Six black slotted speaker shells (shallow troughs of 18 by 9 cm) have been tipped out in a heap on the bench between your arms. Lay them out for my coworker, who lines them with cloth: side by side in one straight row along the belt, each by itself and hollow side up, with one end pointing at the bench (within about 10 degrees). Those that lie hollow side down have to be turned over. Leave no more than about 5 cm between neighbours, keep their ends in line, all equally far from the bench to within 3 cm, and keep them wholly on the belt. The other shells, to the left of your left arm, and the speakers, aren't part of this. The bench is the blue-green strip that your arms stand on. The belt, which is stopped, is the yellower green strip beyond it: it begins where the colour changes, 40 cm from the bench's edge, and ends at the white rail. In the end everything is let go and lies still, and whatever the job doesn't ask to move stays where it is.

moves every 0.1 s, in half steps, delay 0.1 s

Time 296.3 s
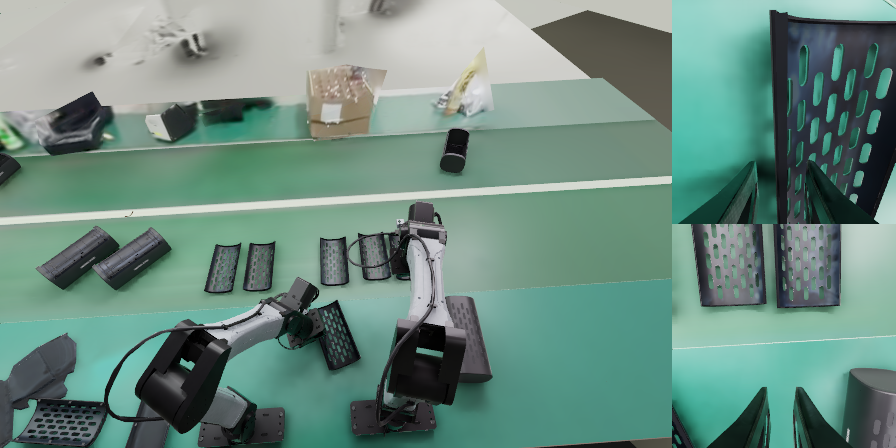C550 R542685362502596528600497503018 L482722333535593514586462534030

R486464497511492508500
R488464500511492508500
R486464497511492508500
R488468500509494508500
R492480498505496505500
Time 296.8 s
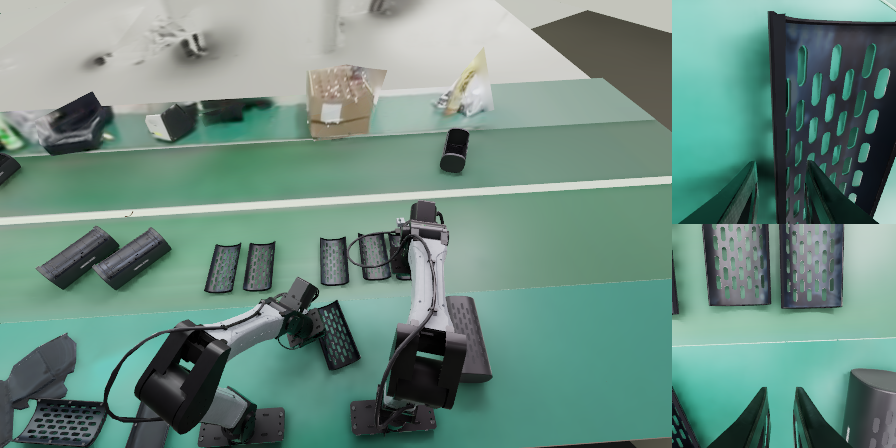C550 R541681362499595532600499505018 L482722333535592514586462533030

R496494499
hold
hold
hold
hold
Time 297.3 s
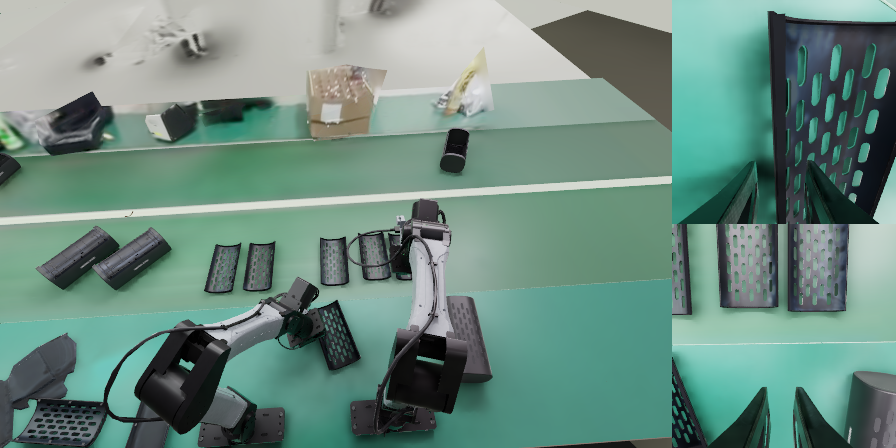C550 R540680362497595532600501507018 L482722333535592514586462533030

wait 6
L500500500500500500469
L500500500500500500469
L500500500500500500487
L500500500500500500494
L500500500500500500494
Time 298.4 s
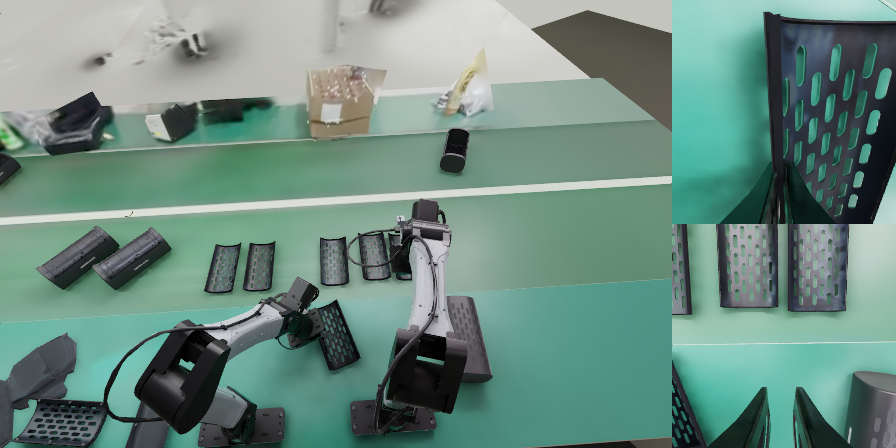C550 R540680362497595532600501507018 L482722333536592514586462533006

L500500500500500500494
L500490500
L500480500
L493452515500504502494
L485432526498508502494
L472432541495512503494
L459448543491516504494
L457468534487520506494
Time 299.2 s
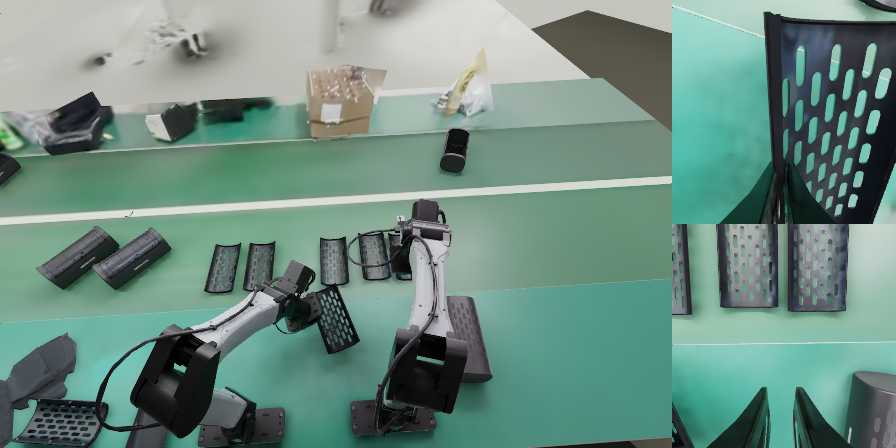C550 R540680362497595532600501507018 L479708345536591521586458531006

L459492533483522505494
L461504533481522504494
L462506537481522502494
L478506520484520501494
L483506515484520499494
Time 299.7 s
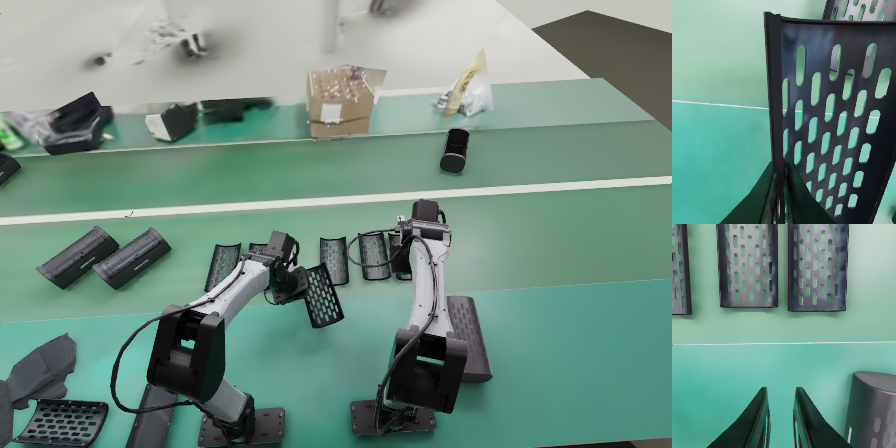C550 R540680362497595532600501507018 L471703359534592518589462526006

L484508509482518497494
L482510517482516497494
L483512515484514497494
L489512506484514497494
L495514495484512497494
